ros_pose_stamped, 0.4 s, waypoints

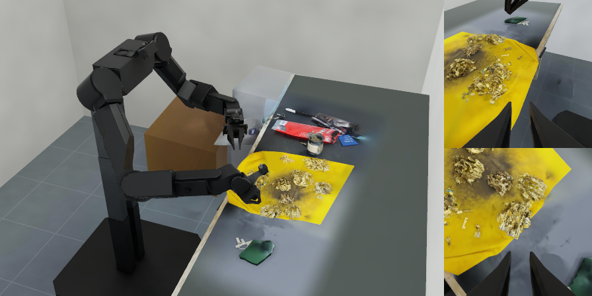R 575 -195 93, 42 41 -81, 71 -71 1, 22. L 407 105 86, 37 -83 -43, -91 -41 0, 20. Camera 899 -1475 1213, -27 78 -56, 94 33 0
right_pose: {position: {x: 0.5753, y: -0.1948, z: 0.0925}, orientation: {x: -0.879, y: -0.365, z: -0.285, w: 0.115}}
right_gripper: {position: 0.0218}
left_pose: {position: {x: 0.4072, y: 0.1052, z: 0.0864}, orientation: {x: 0.709, y: -0.459, z: 0.450, w: 0.291}}
left_gripper: {position: 0.0203}

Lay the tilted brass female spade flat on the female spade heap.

finished: true
